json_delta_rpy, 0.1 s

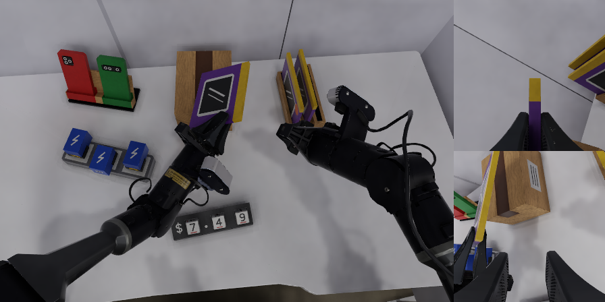R 348 -165 235, 60 42 -68, -18 -76 -62, 28. L 404 -50 195, 78 -62 8, -25 -42 -87, 8. Camera 100 -34 799, 37 -3 -93, -7 -100 0

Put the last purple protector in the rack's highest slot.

{"right": {"position": {"x": 10.7, "y": 11.3, "z": 6.8}, "rotation": {"roll": 4.0, "pitch": 1.6, "yaw": -1.5}, "grip": 0.30}, "left": {"position": {"x": -0.9, "y": -0.9, "z": 2.1}, "rotation": {"roll": -0.8, "pitch": 0.3, "yaw": -0.2}, "grip": 0.00}}
